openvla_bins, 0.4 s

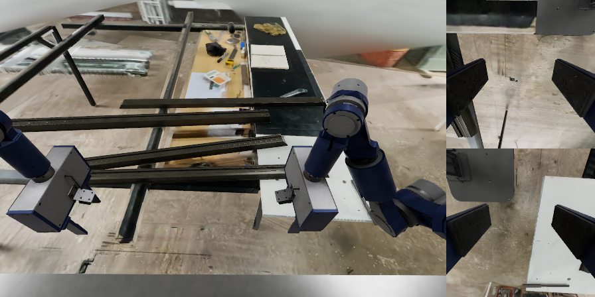R 170 166 533, -1 67 74, -1 -74 67, 72. L -337 165 526, 0 67 74, 2 74 -67, 74. Base. Head 0 48. Camera 589, 1 -67 -74

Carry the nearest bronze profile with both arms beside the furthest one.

128 128 128 128 128 128 206 128 128 128 128 128 128 216 144 126 128 128 128
